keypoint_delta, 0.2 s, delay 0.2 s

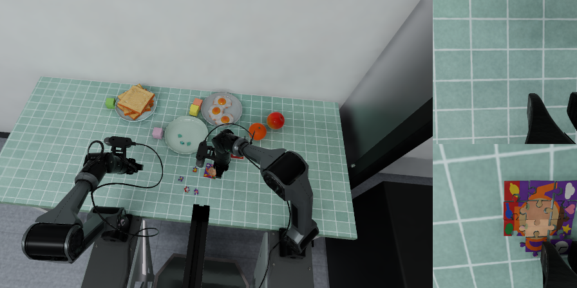R 36 962 403, 0 100 0, 20 0 98, 18. L -305 898 376, 3 94 33, 99 0 -10, 27. Camera 979, 2 89 46, 100 -2 0

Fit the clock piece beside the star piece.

R500501500498500495501500505 L500500500505500499496500500
